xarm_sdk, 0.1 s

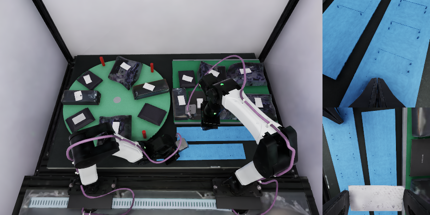R 238 -171 154, 0 13 -99, 100 -5 -1, 56. L 161 -69 16, 30 -67 -68, -92 -40 -1, 0. Camera -166 -7 965, 51 2 -86, 2 -100 -2
right.set_servo_cartesian([238.1, -170.8, 154.1, -179.4, -7.3, 86.9])
right.set_gripper_position(548)
left.set_servo_cartesian([160.8, -68.7, 15.7, -179.3, -47.2, -67.0])
left.set_gripper_position(0)

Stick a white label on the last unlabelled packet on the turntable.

right.set_servo_cartesian([259.6, -128.2, 149.6, -180.2, -8.4, 83.6])
right.set_gripper_position(493)
left.set_servo_cartesian([157.1, -62.1, 7.2, -179.3, -44.6, -66.9])
